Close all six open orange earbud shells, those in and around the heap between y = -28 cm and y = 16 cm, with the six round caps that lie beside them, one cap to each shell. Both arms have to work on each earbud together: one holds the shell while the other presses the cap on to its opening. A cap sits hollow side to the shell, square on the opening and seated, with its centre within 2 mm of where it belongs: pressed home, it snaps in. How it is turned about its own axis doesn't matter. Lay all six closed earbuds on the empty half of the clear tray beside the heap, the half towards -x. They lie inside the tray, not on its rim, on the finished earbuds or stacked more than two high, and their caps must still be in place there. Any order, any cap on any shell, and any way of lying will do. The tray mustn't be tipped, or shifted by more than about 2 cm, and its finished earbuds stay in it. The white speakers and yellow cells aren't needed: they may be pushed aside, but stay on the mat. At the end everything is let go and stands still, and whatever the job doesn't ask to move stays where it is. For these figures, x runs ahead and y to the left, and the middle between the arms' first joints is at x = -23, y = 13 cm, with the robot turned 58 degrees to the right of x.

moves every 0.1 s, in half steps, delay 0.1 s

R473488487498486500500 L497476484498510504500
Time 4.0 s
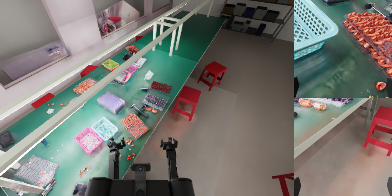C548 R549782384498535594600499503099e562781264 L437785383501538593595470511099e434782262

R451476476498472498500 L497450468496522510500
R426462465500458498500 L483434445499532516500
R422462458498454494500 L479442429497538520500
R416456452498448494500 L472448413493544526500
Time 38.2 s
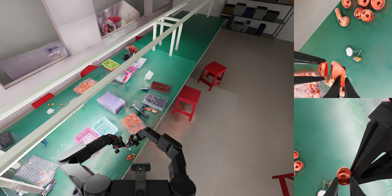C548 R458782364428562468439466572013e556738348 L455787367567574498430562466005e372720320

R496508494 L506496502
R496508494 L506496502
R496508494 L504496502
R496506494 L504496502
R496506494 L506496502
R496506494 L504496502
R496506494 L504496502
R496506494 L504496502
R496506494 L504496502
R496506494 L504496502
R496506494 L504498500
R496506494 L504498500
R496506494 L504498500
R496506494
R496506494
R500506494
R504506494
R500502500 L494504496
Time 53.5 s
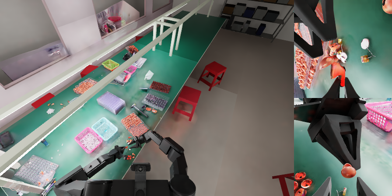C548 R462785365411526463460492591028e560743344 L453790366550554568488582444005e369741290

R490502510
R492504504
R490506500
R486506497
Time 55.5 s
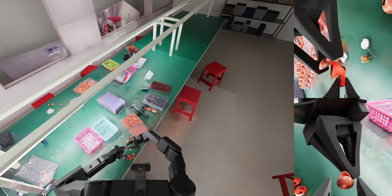C548 R458786364412527461458492590028e555743345 L453790366550554568488582444005e369741290

R500492508
R500494506
R500494506
R500494506
R500496504
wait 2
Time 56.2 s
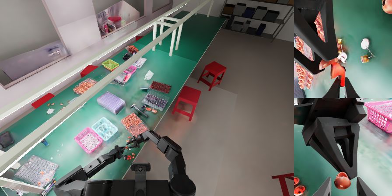C548 R458785365412528461458491590028e555742346 L453790366550554568488582444005e369741290

hold
R500500500500500500495
R500500500500500500495
R500500500500500500494
R500500500500500500494
R500500500500500500494
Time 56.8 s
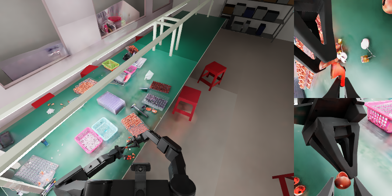C548 R458785365412528461457492590020e555742346 L453790366550554568488582444005e369741290

R500500502500500500494
R500500502500500500494
R500500502500500500495
R498500500500500500495
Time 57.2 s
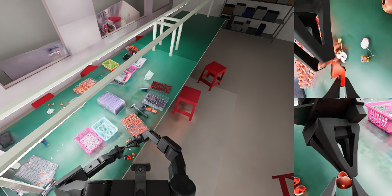C548 R458785365412528461458492590017e555742346 L453790366550554568488582444005e369741290

R498500498500500500507
hold
hold
hold
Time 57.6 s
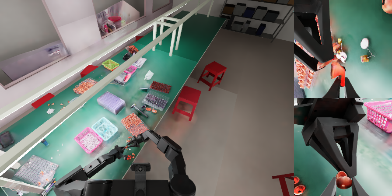C548 R458785365412528461458492590017e555742346 L453791366550554568488582444005e369741290

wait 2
R518494505
R537488514
R541488514495502488500 L496490496503504512500
R543490516495506474500 L493482488507508524500
R522488503489510468500 L495468486513512529500
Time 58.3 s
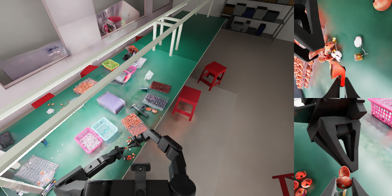C548 R461785365415534460456497590017e557741346 L452792364547557567483580443005e369741290

R508492490484510463500 L490460492516514533500
R499498480484506459500 L490470490516516533500
R499508470482506453500e501462522 L489480488516516535500
R505510470486502455500 L489496484512512534500
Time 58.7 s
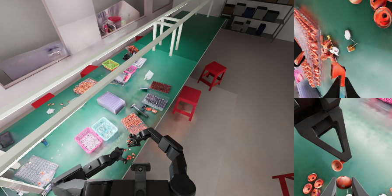C548 R461782365421548461465517592017e558741346 L451789361540562568461578451005e367738292

R509500478490498460500 L492498490511512530500
R505510484495502476500 L494500494509510522500
R497518484500500490500 L496500498509508518500
R493518482 L498496504509506514500
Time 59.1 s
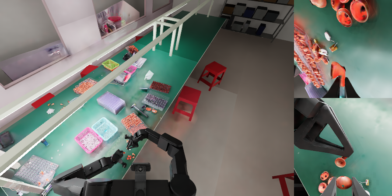C548 R459783360435564458475534591017e556734351 L449792357531566569440569460005e367737295

R493520486 L504492506506504510500
R489520484 L505484512506502506500
R489520482 L513480513
R497520486 L513480513
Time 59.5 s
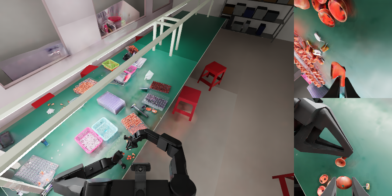C548 R457784359436565458475533591017e555734351 L448793356527567569434565462005e368737296

R504518492 L509484514
R506516494 L507486512
R504516494 L507486512
R504512494 L507486512
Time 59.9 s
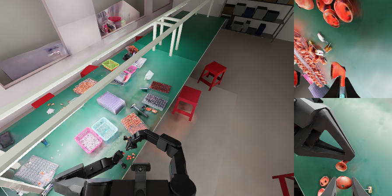C548 R457785358436564458475534591017e554735350 L448793356527567569434566463005e368737296

R502508498 L507486512
L504490508
L502494502
hold
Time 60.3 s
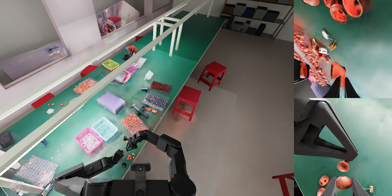C548 R457786358436565458475535590017e554736350 L449792358528566570434566464005e368737297

hold
hold
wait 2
R498500498495500512500
R496500494489502523500
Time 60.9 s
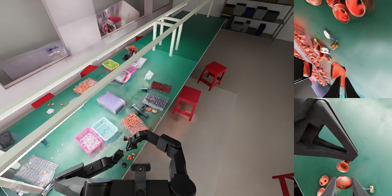C548 R457786357436563457474534590017e554736350 L449791358528565570434566464005e368737297

R496508498485506523500
R492502502487506525500
R492498508493504514500
R492494508496502506500
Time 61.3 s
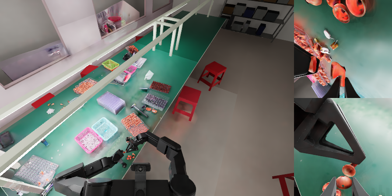C548 R457788355427549453469538587017e554741347 L449791358528565570434567464005e368737297

R492488506
R492488506
R492488506
R494488506
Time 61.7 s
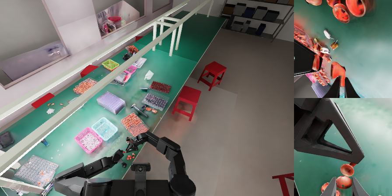C548 R457789356426548453469538587017e553741347 L449791358528565570434567464005e368737297

R494490504
R496492502
R498494502
R498496502
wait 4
R496502500
R492502500
R492504498
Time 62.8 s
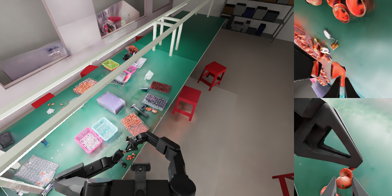C548 R456788356425547453469538587017e553741347 L449791358528565570434567464005e368737297

R494506498
R498508500
R500508500
R498508498
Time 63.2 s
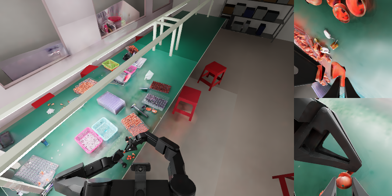C548 R455788356425547453469538587017e551741347 L449791358528565571434567464005e368737297

R496506496
R496508494
R494508492
R492508492
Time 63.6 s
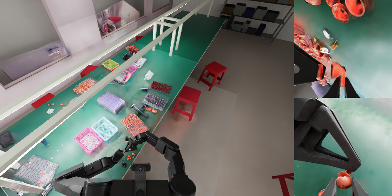C548 R454788356425547453469538587017e551741347 L449791358528565570434566464005e368737297

R492510490
R489512488
R489512486
R489510488
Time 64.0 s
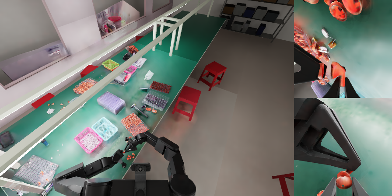C548 R454789356425547453469537587017e550742347 L448791358527566571434566464005e368736297

R494508490 L504500500
R496506494
R496506494 L504500500
R496506492 L504500500
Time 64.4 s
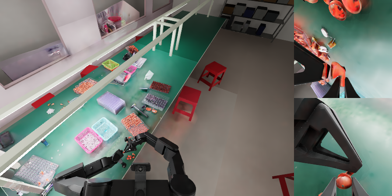C548 R453789356425547453469538587017e550742346 L448791358527566571434566464005e368736297

R496506492
R498504494
hold
hold
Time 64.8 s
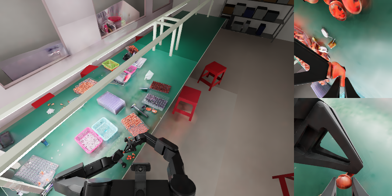C548 R453790355425547453469538587017e549743346 L448791358527566570434566464005e368736297

hold
R500500498500500500514
R500500498500500500512
R500500498500500500507
L494502500
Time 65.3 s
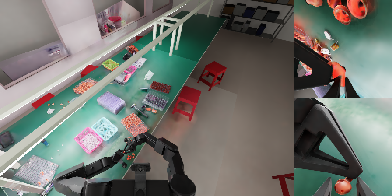C548 R453790355425547453469538587028e549743346 L449791358528565570434566464005e369737297

L494502500
L494502498
R508494506 L492504498
R514490507 L490506496
R519490511 L490508494
R517484513 L488510495
R519484515 L486512495
